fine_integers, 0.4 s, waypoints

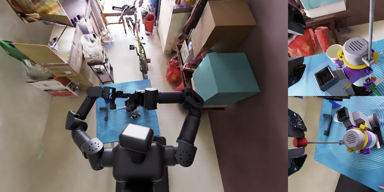R 325 97 407, -14 48 -87, -94 -33 -2, 20. L 460 89 309, 14 -67 -73, 15 74 -66, 44. Camera 74 -34 1341, 35 0 -94, -2 -100 -1
32504,9733,40700,-22526,15935,5844,1970,45968,8936,30916,1272,27555,-10604,4373

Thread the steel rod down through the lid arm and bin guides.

32494,9670,40460,-22671,15764,5883,0,45964,8929,30908,1271,27554,-10617,4472
